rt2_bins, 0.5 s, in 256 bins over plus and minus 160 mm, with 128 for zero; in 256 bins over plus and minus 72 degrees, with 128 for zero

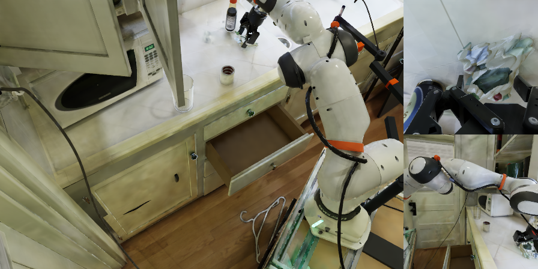R 609 -494 14, 30 29 -91, -68 73 1, 76. Camera 166 532 1011, 28 -44 -85, -84 -54 0

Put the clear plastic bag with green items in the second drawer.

0 101 135 176 128 128 128 149
